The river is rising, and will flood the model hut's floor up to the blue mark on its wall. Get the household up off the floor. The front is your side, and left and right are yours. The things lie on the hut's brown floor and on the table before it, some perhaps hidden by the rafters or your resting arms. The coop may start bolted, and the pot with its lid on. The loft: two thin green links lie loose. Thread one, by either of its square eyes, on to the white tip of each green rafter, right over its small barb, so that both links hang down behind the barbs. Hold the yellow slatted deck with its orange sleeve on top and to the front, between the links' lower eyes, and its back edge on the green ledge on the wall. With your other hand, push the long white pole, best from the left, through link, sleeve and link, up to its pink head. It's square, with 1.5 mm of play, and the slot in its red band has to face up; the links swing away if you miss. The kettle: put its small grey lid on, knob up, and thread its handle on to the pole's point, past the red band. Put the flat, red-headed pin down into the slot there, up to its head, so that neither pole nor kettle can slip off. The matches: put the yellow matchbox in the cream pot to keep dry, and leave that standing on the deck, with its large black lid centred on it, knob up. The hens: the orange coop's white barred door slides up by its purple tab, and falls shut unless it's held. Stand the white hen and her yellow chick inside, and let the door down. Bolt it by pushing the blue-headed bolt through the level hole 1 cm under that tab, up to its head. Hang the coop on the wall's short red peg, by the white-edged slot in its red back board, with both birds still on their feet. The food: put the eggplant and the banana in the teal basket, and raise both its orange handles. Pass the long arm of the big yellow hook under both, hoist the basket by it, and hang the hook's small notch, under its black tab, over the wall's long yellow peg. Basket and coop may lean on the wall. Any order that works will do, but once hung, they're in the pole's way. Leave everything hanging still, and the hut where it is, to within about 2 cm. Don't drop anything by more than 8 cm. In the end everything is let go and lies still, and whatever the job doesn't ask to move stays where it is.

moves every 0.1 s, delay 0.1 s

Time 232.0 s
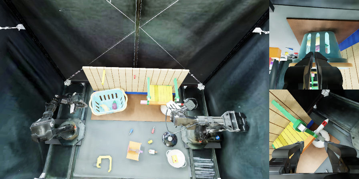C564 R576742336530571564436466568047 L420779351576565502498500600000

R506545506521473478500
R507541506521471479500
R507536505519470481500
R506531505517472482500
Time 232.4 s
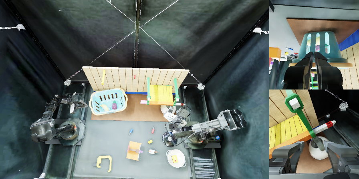C564 R578757338520546587410472535047 L420779351576565502498500600000

R506526504514475485500
R506520503511480488500
R505513502507487492500
R505507502504493495500
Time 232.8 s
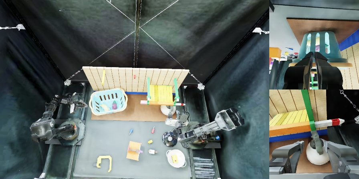C564 R579765338500530595401484505047 L420779351576565502498500600000

R505503503502498497500
R505502502
R505502502
R505502502
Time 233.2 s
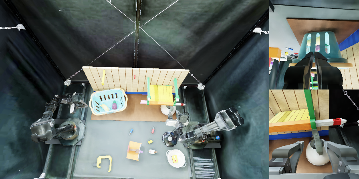C564 R579766339497528596401486501047 L420779351576565502498500600000

R504502501
R503501501
hold
hold
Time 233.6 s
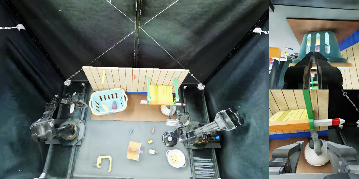C564 R580767339497528596401487501047 L420779351576565502498500600000

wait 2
R500502505502497499500
R502507514506490495500
R504513520508484491500
R506513518506486491500
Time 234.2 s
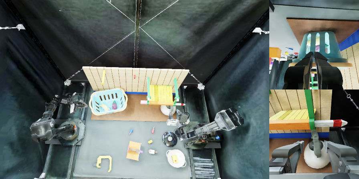C564 R580768341490524597401492492047 L420779351576565502498500600000

R504508510503492494500
R502503504501498498500
R501501502
R502501502
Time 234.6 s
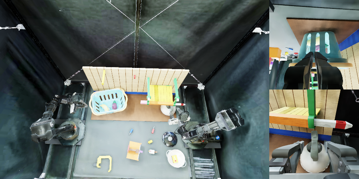C564 R581770345481520596402499481047 L420779351576565502498500600000

R502501502
R502501502
R502501502
hold
hold
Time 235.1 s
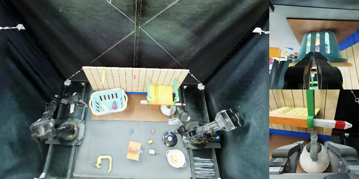C564 R582771345482520596402499482047 L420779351576565502497500600000

hold
hold
R499501505
R498503509
R499503512
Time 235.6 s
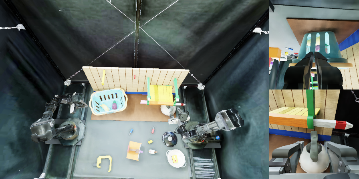C564 R581771346482520596402499482047 L420779351576565502497500600000

R498503511
R498503510500501500500
R498503508
R498502506
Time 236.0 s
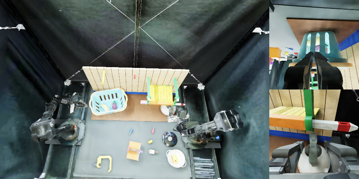C564 R581772350484521596401499483047 L420779351576565502497500600000

R498501506
R497501506
R498501506
R498501505500501500500
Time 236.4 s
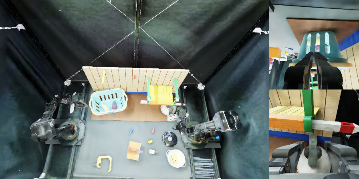C564 R581773352484521597401499484047 L420779351576565502497500600000

R498501504
R497501504
R496500505
R496500505
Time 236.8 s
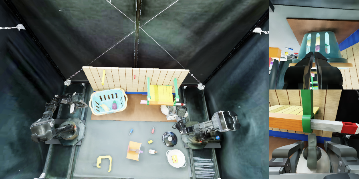C564 R581774354485521597401500484047 L420779351576565502497500600000

R496499505
R496499504
R495499504
R496499505500501502500
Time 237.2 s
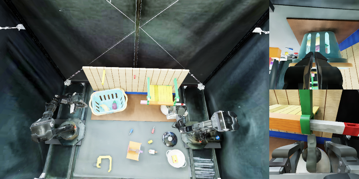C564 R581774356485521597401500484047 L420779351576565502497500600000

R496500505
R495499504
R495498502
R495498501
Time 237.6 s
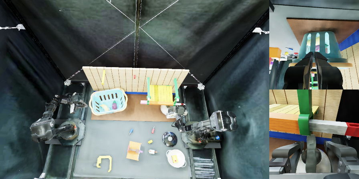C564 R581775357485521597401500485047 L420779351576565502497500600000

R496497500
R496497501
R496497501
R497498500
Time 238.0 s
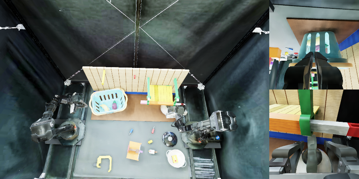C564 R580775357485521597401500485047 L420779351576565502497500600000

R498498500
hold
hold
R500499500500501500460
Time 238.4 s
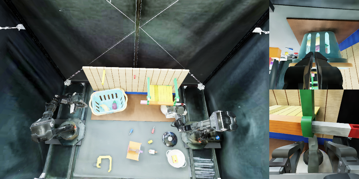C564 R580775357485521597401499485047 L420779351576565502497500600000

R500500500500500500460
R500500500500500500466
R500500499500500499478
R500500499500500499478
